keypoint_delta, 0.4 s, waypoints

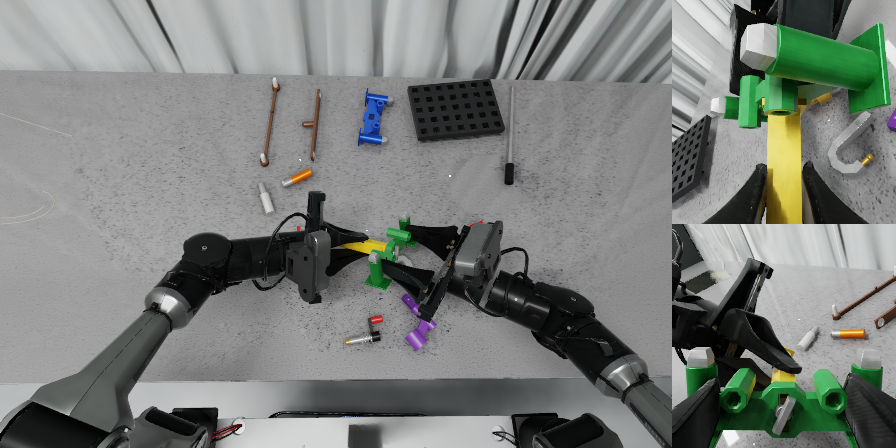R 96 589 197, -86 17 49, 52 31 80, 66. L 37 624 214, 93 30 20, -4 63 -77, 18. Camera 740, 0 93 37, 100 0 0

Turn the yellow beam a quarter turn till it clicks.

R502503505516523512464469454 L500500500501489514499511486
